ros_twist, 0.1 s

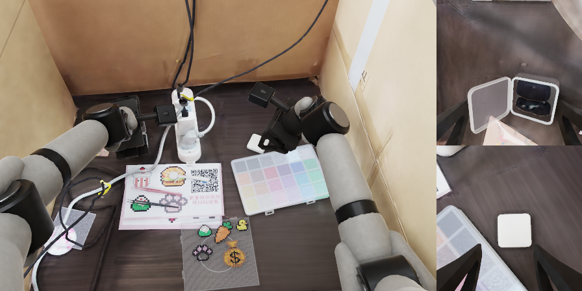R 594 -98 54, 21 47 -86, 89 -46 -3, 50. L 617 204 36, 41 -3 -91, -89 -21 -40, 85. Camera 39 11 827, 57 0 -82, 0 -100 0

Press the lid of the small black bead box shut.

right_twist: {linear: {x: 0.046, y: 0.020, z: -0.081}, angular: {x: -0.02, y: -0.13, z: 0.10}}
right_gripper: {position: 0.060}
left_twist: {linear: {x: -0.023, y: -0.015, z: -0.004}, angular: {x: 0.00, y: -0.14, z: 0.01}}
left_gripper: {position: 0.073}
